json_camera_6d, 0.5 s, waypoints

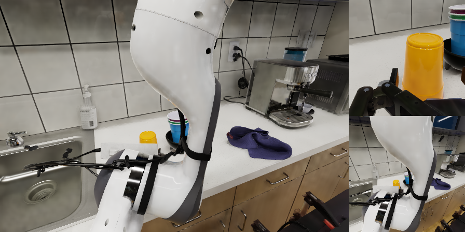R -94 117 607, 3 -29 96, 100 0 -3, 87. Camera 451, -1 -90 -43
{"arm": {"position": [-0.094, 0.117, 0.607], "rotation": [-0.009, -0.958, -0.285, 1.000, 0.000, -0.030], "gripper": 0.087}}

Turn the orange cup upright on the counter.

{"arm": {"position": [-0.093, 0.091, 0.674], "rotation": [-0.007, -0.960, -0.281, 1.000, 0.001, -0.028], "gripper": 0.087}}
